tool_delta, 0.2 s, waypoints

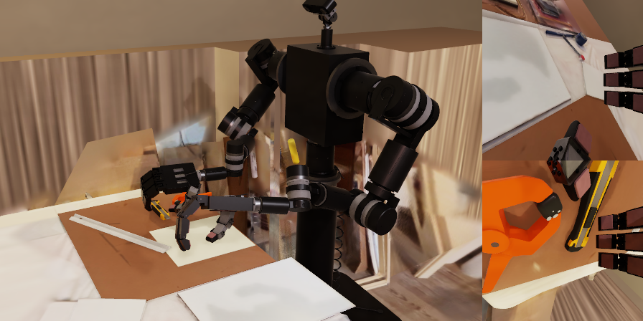R -298 848 1813, -36 70 -62, -92 -13 38, 66, tips -27 91 162, -18 159 185, -24 181 160, -21 200 131. L -111 738 1340, -71 58 40, 54 8 84, 76, tips -26 -97 158, -11 -174 183, -16 -199 159, -17 -215 129. Base. Camera 878, 0 34 94, 100 0 0

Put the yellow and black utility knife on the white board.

R497500504500500501499t501500500i500500500m500500500r501501501 L500500500500500500499t500500500i500500500m500500500r500500500 B500500500
